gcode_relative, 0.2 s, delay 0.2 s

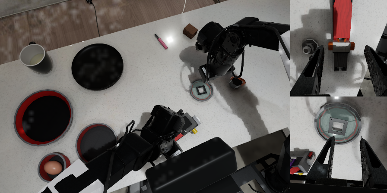R 349 -270 75, -4 2 -100, -6 -100 -2, 33. L 222 -51 95, 6 -43 -90, -98 -20 4, 54. Camera 186 51 718, 29 -13 -95, -41 -91 0

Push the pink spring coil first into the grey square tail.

T1 G91 G1 X22.3 Y5.9 Z-4.8 A0.5 B-7.7 C1.8 S33.4
T2 G91 G1 X-1.5 Y-2.4 Z-3.0 A0.7 B0.1 C-0.3 S54.0
